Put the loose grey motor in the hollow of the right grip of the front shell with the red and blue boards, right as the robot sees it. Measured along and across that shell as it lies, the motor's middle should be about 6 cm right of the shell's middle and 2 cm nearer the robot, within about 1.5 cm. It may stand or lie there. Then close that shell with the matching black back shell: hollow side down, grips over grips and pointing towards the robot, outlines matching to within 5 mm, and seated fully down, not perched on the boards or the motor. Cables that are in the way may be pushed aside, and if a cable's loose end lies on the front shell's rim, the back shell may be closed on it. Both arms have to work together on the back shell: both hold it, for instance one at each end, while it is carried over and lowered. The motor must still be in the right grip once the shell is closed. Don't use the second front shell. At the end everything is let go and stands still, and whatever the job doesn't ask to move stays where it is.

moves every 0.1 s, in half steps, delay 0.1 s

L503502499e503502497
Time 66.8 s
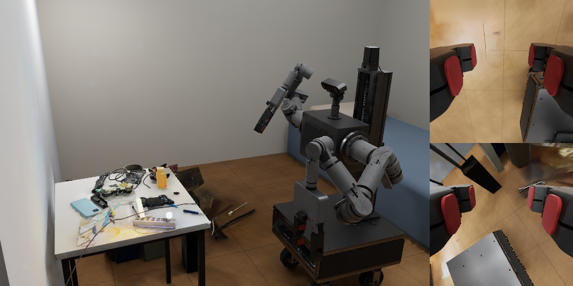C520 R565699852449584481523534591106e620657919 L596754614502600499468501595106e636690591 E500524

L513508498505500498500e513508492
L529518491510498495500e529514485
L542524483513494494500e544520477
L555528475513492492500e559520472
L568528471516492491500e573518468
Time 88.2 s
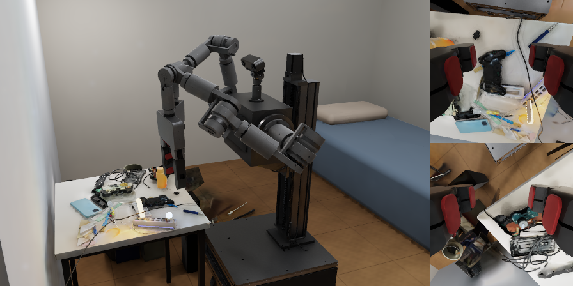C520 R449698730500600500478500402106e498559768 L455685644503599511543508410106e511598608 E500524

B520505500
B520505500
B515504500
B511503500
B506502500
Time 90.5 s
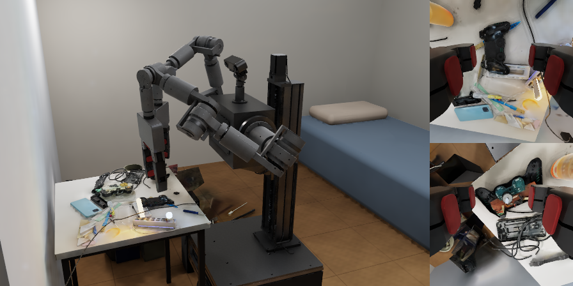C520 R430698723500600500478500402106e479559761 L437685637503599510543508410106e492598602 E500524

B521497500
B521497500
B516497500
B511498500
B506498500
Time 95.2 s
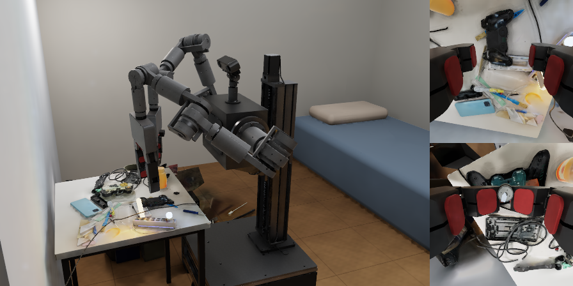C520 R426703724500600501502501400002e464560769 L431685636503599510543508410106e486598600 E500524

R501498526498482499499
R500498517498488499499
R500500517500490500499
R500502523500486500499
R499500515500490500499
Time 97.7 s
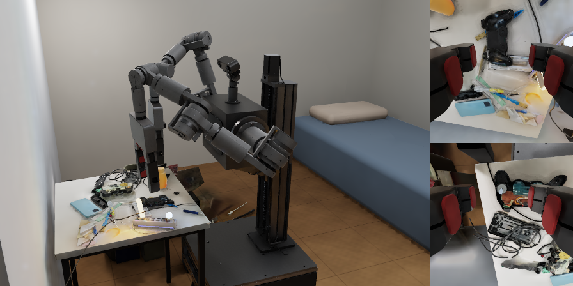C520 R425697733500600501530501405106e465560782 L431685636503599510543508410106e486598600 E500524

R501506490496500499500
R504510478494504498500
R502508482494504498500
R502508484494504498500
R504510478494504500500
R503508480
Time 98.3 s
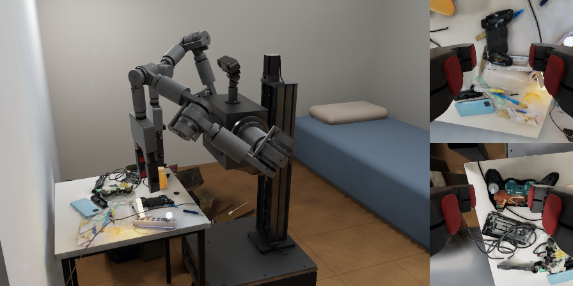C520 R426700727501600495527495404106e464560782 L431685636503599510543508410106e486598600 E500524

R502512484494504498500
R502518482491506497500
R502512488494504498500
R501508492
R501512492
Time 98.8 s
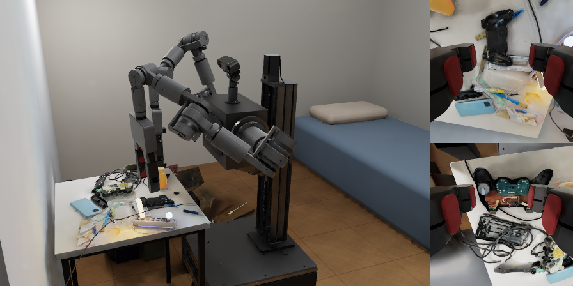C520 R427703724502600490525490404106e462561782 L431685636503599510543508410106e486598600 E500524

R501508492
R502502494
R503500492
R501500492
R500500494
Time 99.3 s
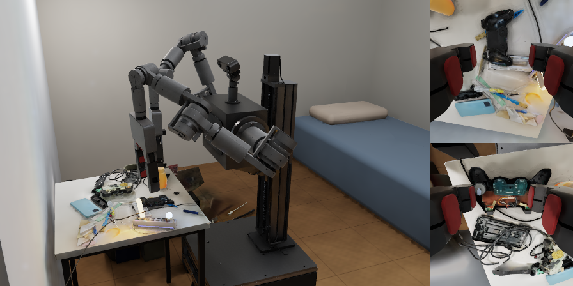C520 R427704723502600491524490404106e462561781 L431685636503599510543508410106e486598600 E500524

R502500494
R502500494e507496487
R499498496e508496488
R501496498
R499494502
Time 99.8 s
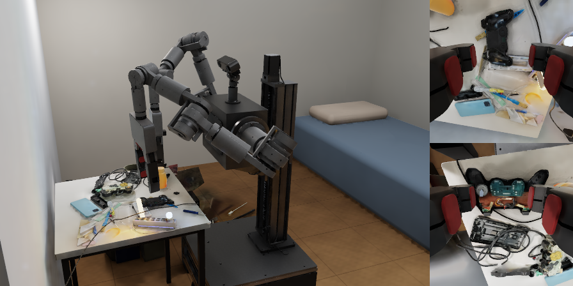C520 R428704721503600491524490403106e463560779 L431685636503599510543508410106e486598600 E500524

R499482504
R499472504
R499458502
R500446500
R501442498
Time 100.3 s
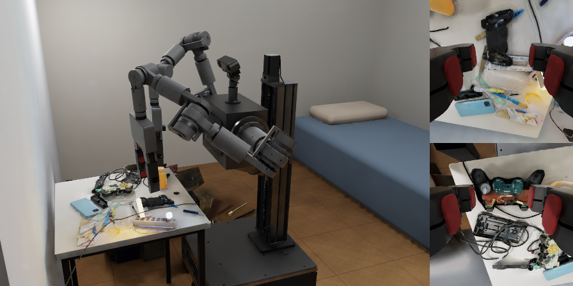C520 R427696722502600491524491403106e465560781 L431685636503599510543508410106e486598600 E500524

R502440501
R502466501
R500492500
hold
hold
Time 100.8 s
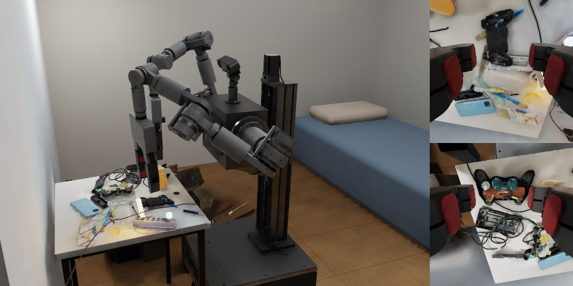C520 R427688722502600491524490403106e467560782 L431685636503599510543508410106e486598600 E500524

hold
R503494491 L500502500
R507488479500496500500 L501502503
R507484475 L501504504
R506484477501498503500 L499504504
R505486479501496503500 L499504504
R507486479 L499504502
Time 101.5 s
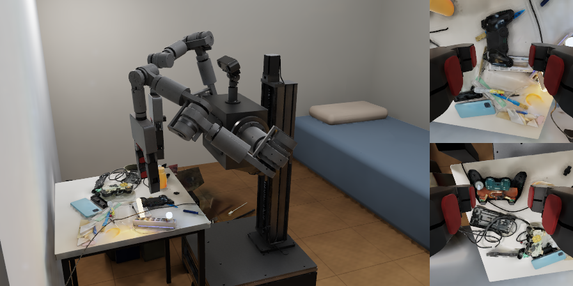C520 R429684716502600491527491404106e468559779 L431686636503599510543508410106e486598600 E500524

R508486477 L499504502
R506490483500498500500
R504494482 L499502502
R506498477501496503500 L499504504
R509498474 L499504504
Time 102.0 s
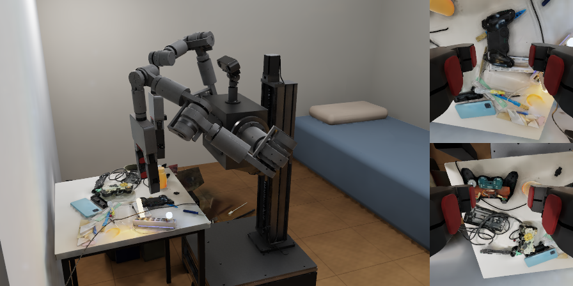C520 R430682711501600492530492405106e468559775 L430687637503599510543508410106e486598600 E500524

R509496474 L499504504
R507496473500498500500 L499506502
R507498473500496500500 L499504502
R509498474501496503500 L501504504
R507498481 L501504504
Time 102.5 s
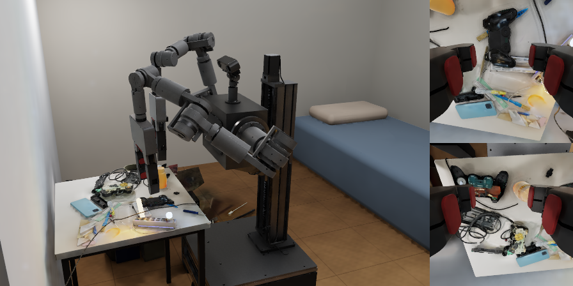C520 R433681703500600492533492406106e469559770 L430688638503599511543508410106e486598600 E500524

R507500481 L499504502
R508500477500498500500 L499504502
R507498473500496500500 L499504502
R507500473 L499504504
R509500474501496503500 L499504504
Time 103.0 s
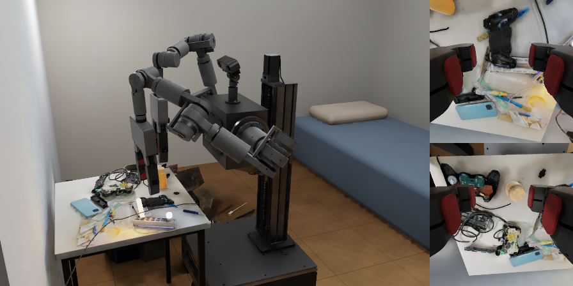C520 R434681697499600492535493406106e469560765 L430689638503599511543508410106e486598600 E500524

R509500474 L499504502
R507500473e483506488 L499504502
R505500480500498500500e480506497 L501504503
R507500481 L499504502
R506498477499496502500 L499504502
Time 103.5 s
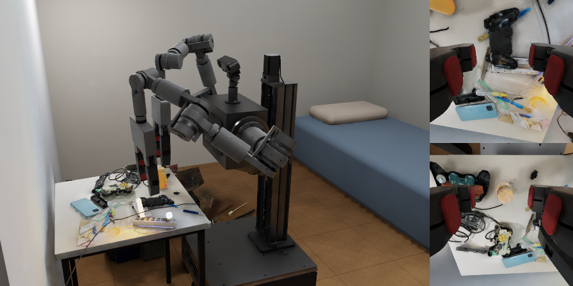C520 R436681690499600492537493407106e467561760 L430690639503599511543508410106e486598600 E500524

R509500475 L499504504498498499500
R509500474502498501500 L499504504
R507500473502498501500e481510481 L499504502
R507500473499496502500e479508486 L499506502
R507500475 L499504504
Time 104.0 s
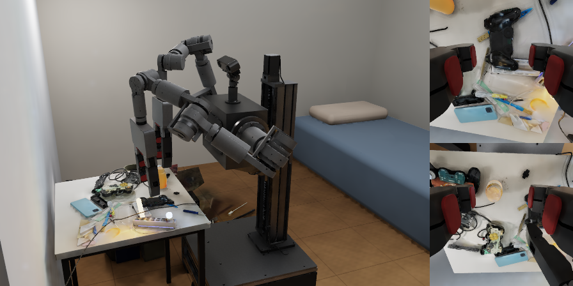C520 R439682683498600493540494409106e466563755 L430692640503599510544508410106e485598601 E500524

R507500481 L499502502
R507500481502498501500 L501504503
R507498475e482512479 L499504502
R507500473501496503500e479512482 L499504502
R507500475 L499504504
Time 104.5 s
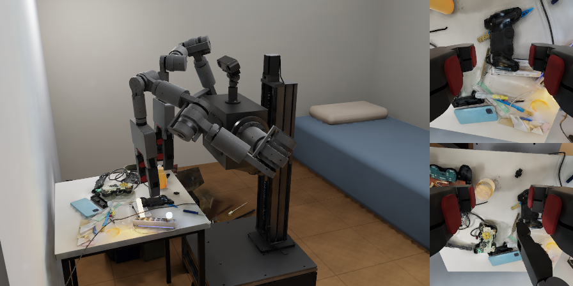C520 R441681677497600493542495410106e464565750 L430693640503599510544508410106e485599601 E500524

R507500475500498500500 L499504504
R509500474500496500500 L499506502
R509500474 L499506502
R505500480e480512484
R505500480501498503500e476514485 L499502502
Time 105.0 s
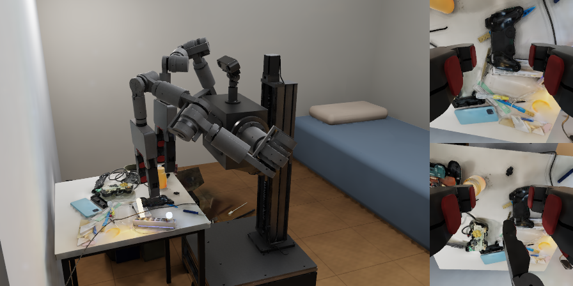C520 R443681670497600493545495411106e463567744 L429693641503599510544508410106e485599601 E500524

R506500477 L499504502
R507502473499496502500 L499506502
R507502473 L499504502
R507500475502496501500e488520474 L499504502
R509500475e484522473 L499504502
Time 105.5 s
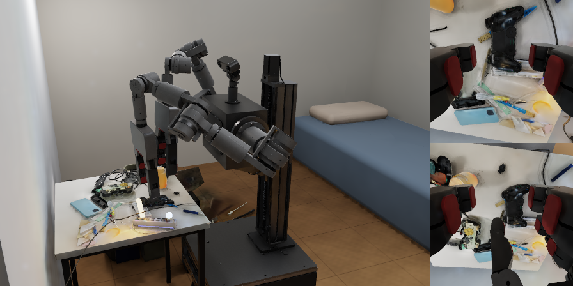C520 R445681663495600493548496412106e460571739 L429695641503599510544508410106e485599601 E500524

R509502474500498500500 L499506502
R505502480 L499504502
R503510484 L499504502
R505518485 L499506502
R506520483e478522484 L500506500
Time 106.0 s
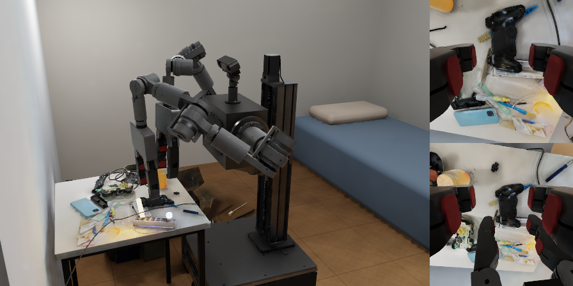C520 R447684658495600494549497413106e458575733 L429696641503599510544508410106e485599601 E500524

R505520480e474524482 L500504500
R502520482 L499504502
R503520484 L499506502
R504518482 L499506502
R502510488
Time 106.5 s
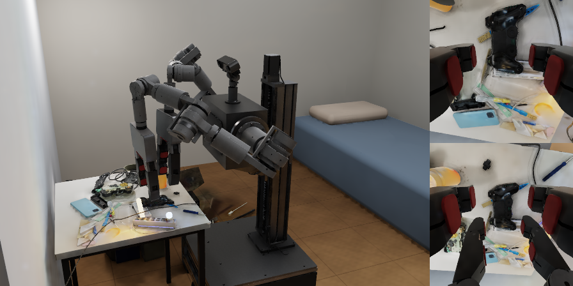C520 R448689653495600493548496413106e454580729 L429697642503599510544507410106e485600600 E500524

R499512497
R498518499 L500502500
R498516499e477516498 L500504500
R498514499e475518498 L499504502
R498514499
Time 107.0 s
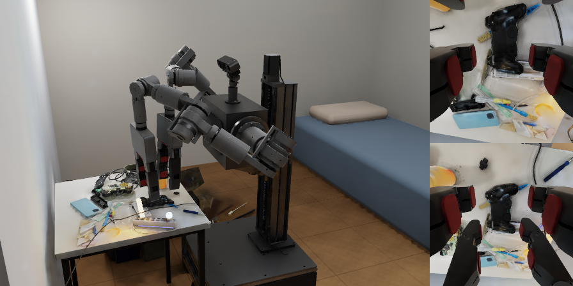C520 R449693653495600494549497413106e450584728 L429698642503599510544507410106e484600600 E500524

R500514500 L500502500
R498510499 L500502500
R498510499 L500502500
R500510500e482516496 L500502500
R501508498e480518495 L499502502
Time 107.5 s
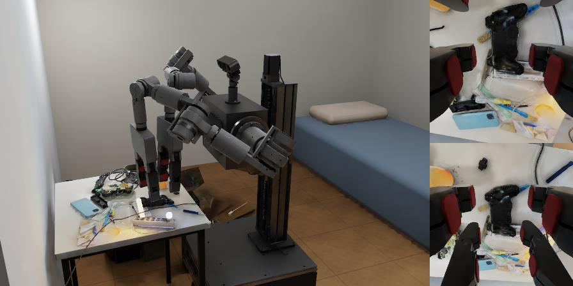C520 R448696653495600494549497413106e448586728 L429698642503599510544507410106e484600600 E500524

R498506499
R498506499 L500502500
R498506499
R500504500
R500504500e487514495
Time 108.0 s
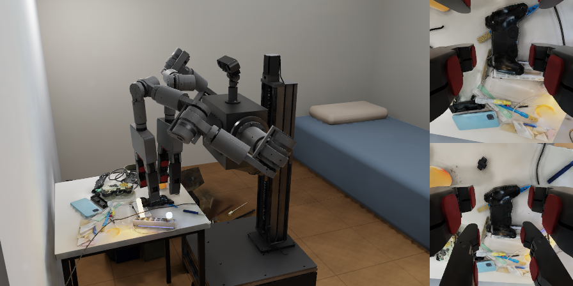C520 R448698653495600494549497413106e445588727 L429699642503599510544507410106e484600600 E500524

R498504499e485516495 L500502500
R498504499
R500504500
R500504500
R498504499 L499502502
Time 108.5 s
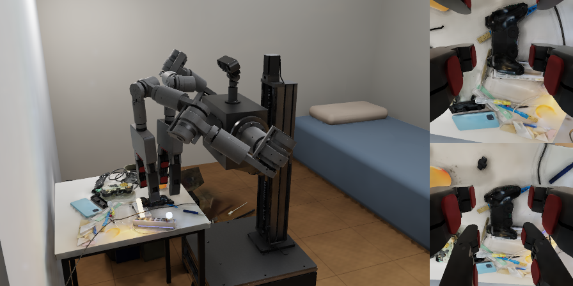C520 R448699653495600494549497413106e443590727 L429699642503599510544507410106e484600600 E500524

R498504499e489514496
R500504500e489516496
R500504500
R500504500
hold
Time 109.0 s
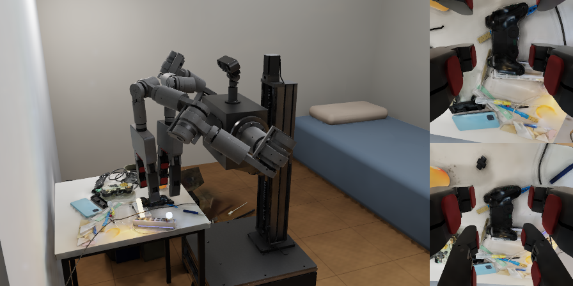C520 R448700653495600494549497413106e442592727 L429699642503599510544507410106e484601600 E500524

hold
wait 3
R497506497 L502508501
R494514494 L501514503
R493516495501500503500 L501516504
R495514496 L501516504
